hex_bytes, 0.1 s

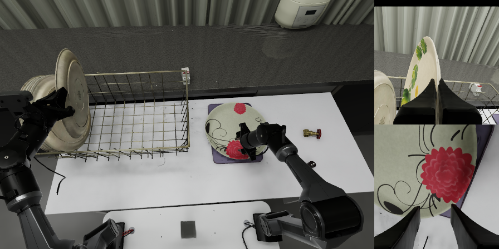R 216 753 307, -15 96 23, 22 26 -94, 39. L -357 442 336, 11 16 98, 98 -17 -8, 3. Camera 865, 0 88 47, 100 0 0

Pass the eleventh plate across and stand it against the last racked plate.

81B81D81F7E181981399C7EC7C98038198007D5FFF
